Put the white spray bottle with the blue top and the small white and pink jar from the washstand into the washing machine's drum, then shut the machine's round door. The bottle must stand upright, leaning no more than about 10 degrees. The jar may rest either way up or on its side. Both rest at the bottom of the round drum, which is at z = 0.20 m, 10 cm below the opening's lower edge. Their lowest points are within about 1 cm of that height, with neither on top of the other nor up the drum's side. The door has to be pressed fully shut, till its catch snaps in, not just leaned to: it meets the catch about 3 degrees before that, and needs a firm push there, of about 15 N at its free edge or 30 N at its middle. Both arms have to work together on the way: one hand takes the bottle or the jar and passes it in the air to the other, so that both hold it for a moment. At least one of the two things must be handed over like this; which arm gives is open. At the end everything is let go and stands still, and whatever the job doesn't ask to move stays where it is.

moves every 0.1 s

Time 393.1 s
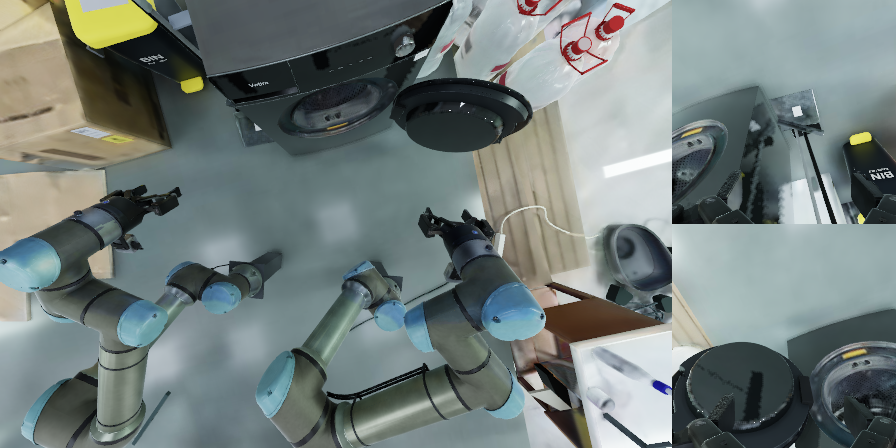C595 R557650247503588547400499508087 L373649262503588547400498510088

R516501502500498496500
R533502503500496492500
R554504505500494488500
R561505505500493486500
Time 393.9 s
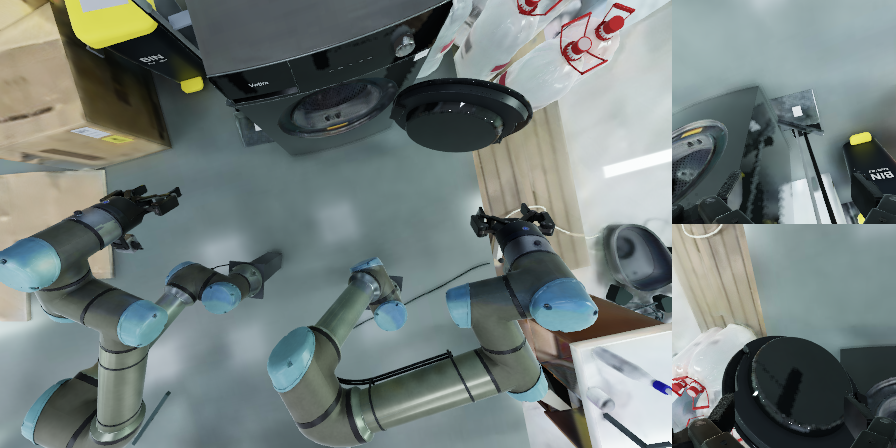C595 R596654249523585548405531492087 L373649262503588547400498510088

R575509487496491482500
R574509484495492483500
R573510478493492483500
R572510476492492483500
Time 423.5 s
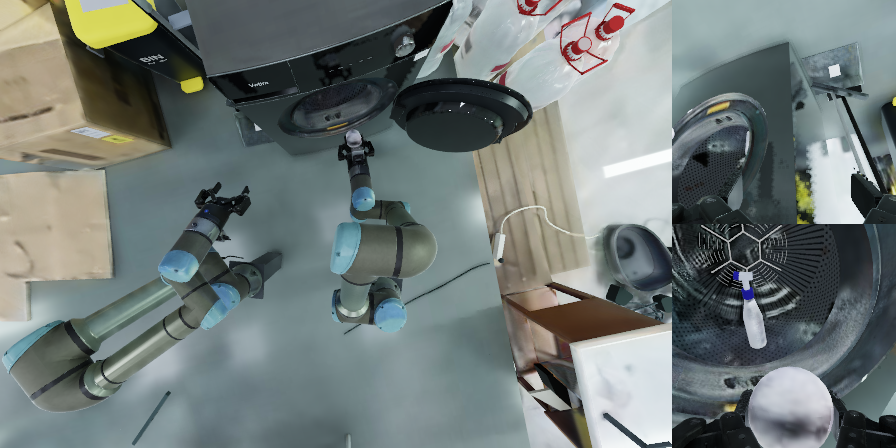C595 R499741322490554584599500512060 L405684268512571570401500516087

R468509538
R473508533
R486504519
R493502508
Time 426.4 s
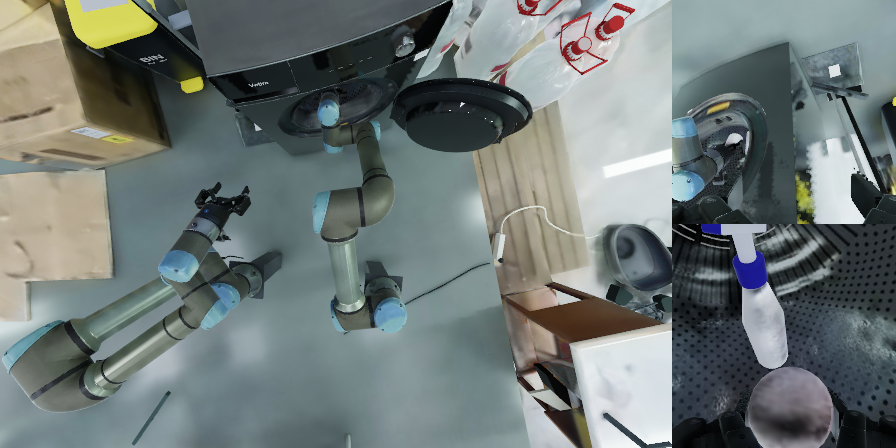C595 R476771383498577564600501501060 L405684268512571570401500516087

R492534525491502500490
R495534519491501500490
R495534516491501499490
R496534511492500499490
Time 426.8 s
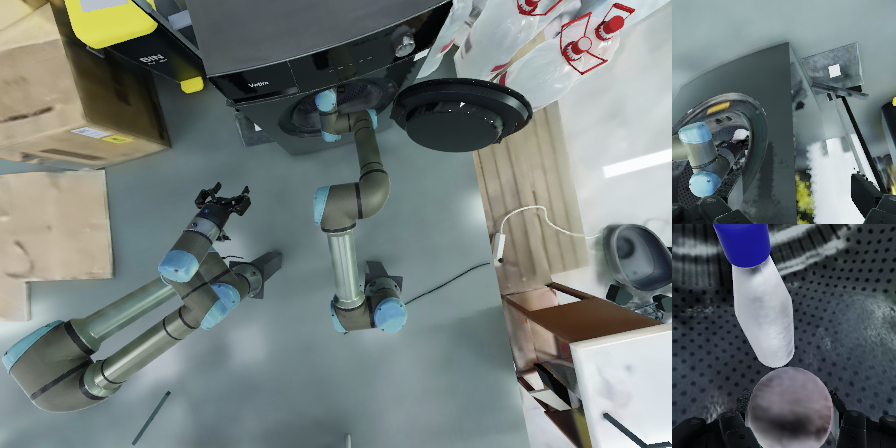C595 R474783391500583556600501500060 L405684268512571570401500516087

R497533510493500500490
R498530506495500500490
R499526504497500500490
R500521501
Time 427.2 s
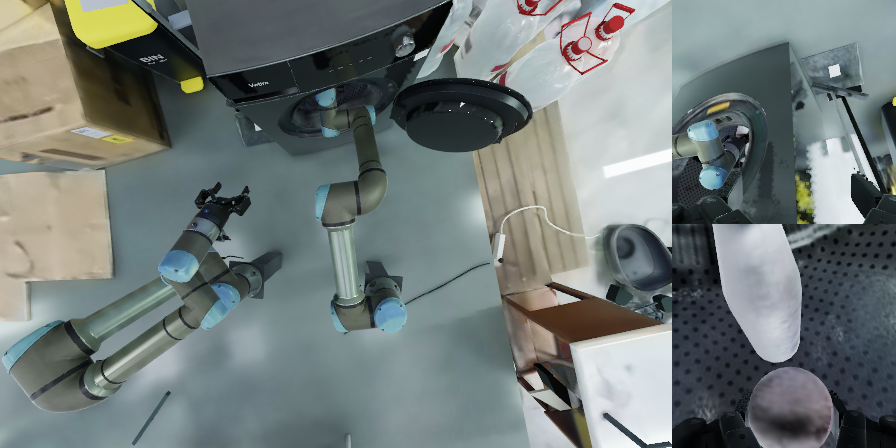C595 R473792393500586551600500500060 L405684268512571570401500516087

R499517500
R499511499499500500516
R499506499499500500516
R500502499499500500516
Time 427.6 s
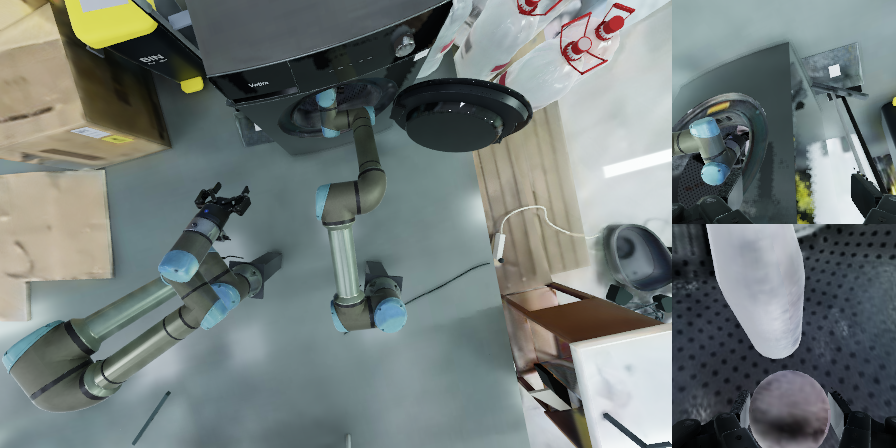C595 R473795393500586551600500500071 L405684268512571570401500516087

R500502499500500500510
R500493493
R500484488
R500471483
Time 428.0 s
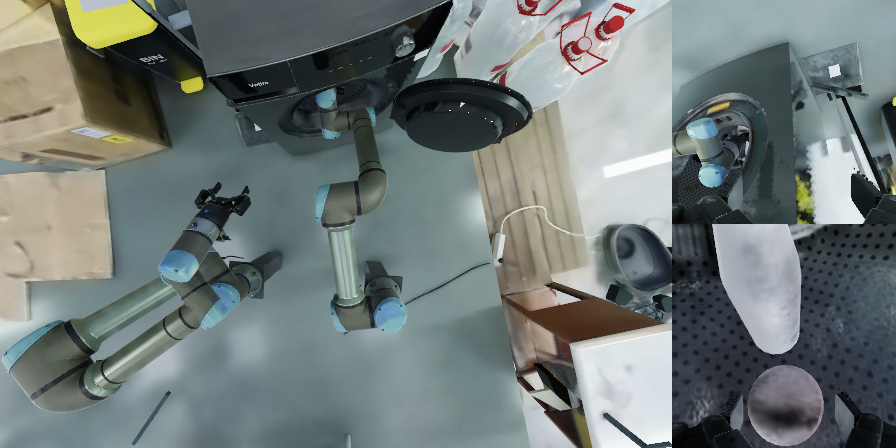C595 R474792391500586551600500500076 L405684268512571570401500516087

R500465483502500500500
R503458482507500500500
R507454484512500500500
R511452477515499500500
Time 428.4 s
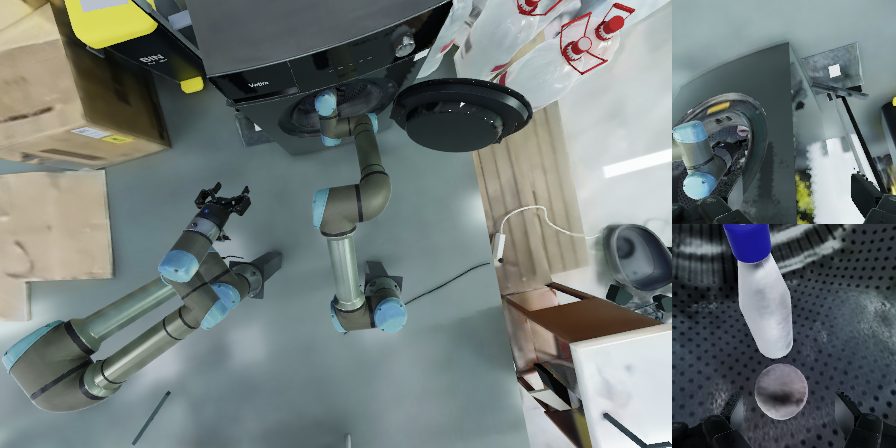C595 R475776384499581559600501500076 L405684268512571570401500516087

R513451468515498500500
R515454455515497500500
R515455448514496500500
R516459443512496500500
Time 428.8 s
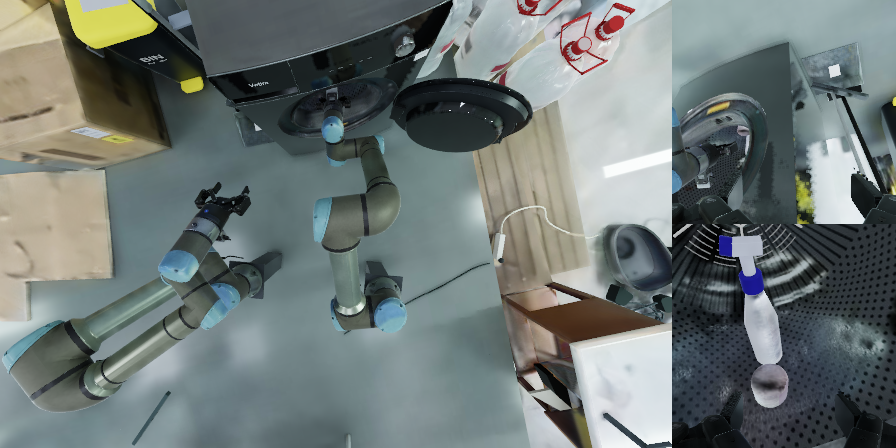C595 R480759368497569573600500504076 L405684268512571570401500516087

R516460441510496501500
R516463440507497501500
R517464440504498500500
R516467443
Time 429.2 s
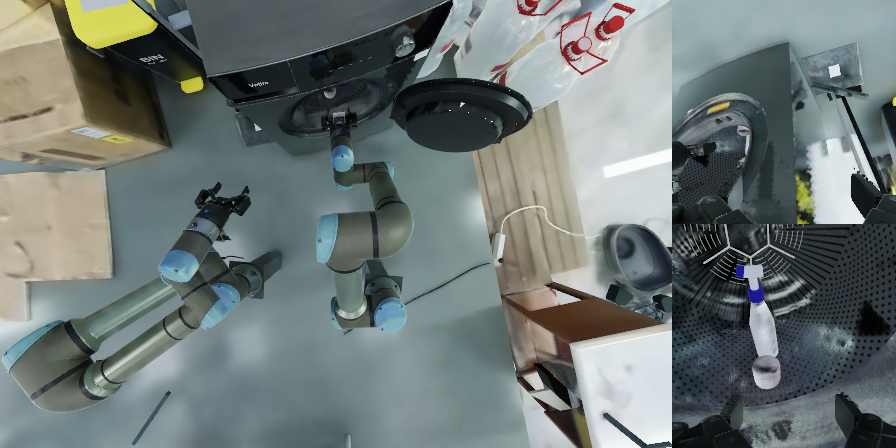C595 R486746346494562578600500508076 L405684268512571570401500516087

R516469446501499500500
R513474453
R512477460
R506488477
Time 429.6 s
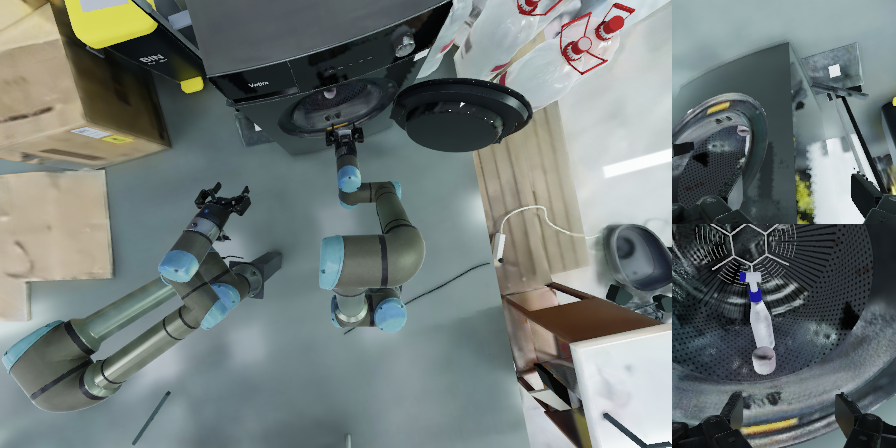C595 R491736330493562578600501509076 L405684268512571570401500516087

R503495490
hold
hold
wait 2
R509491494499501500460
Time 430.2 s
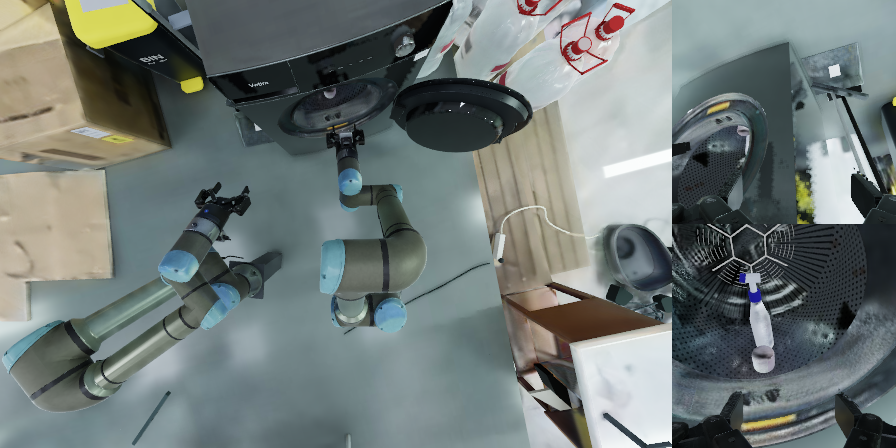C595 R492735329493562578600501509075 L405684268512571570401500516087

R518481488497502500460
R530468480495502500460
R533464478494502500460
R539457473494503499460
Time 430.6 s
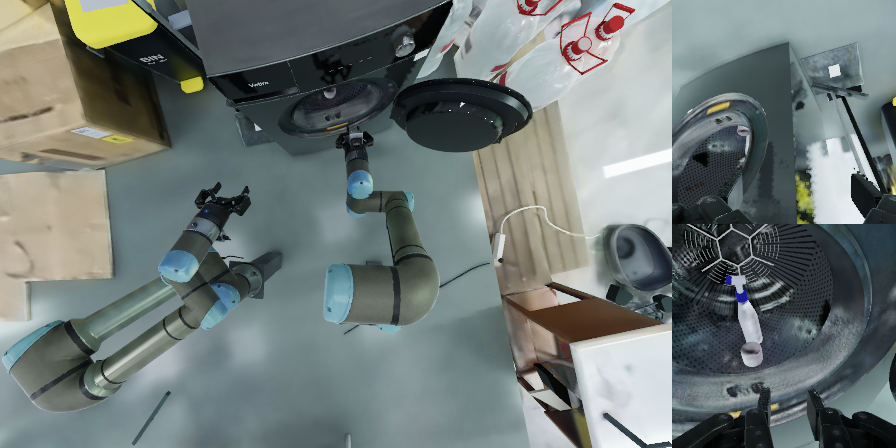C595 R502725322495566575600501506025 L405684268512571570401500516087

R542453471493504499468
R548449469492505499482
R552447470492505500500
R558449476492505500500
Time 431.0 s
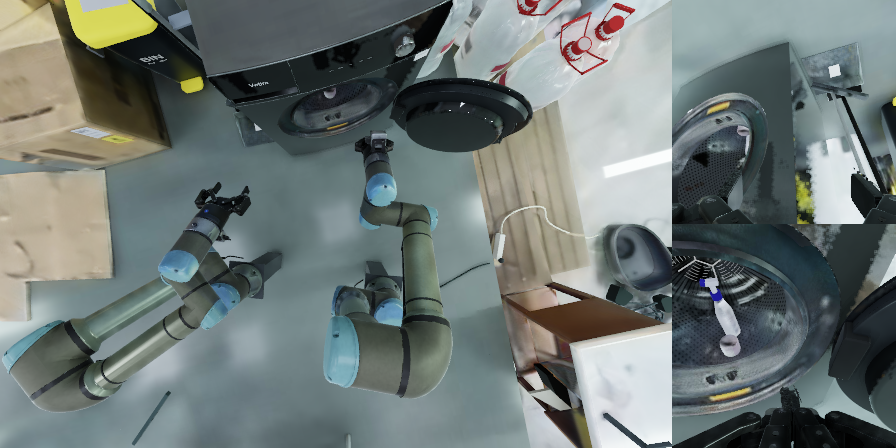C595 R519706311500573568600500500000 L405684268512571570401500516087

R561450481492505500500
R566455491493505500500
R568457496493505500500
R572463505494506500500
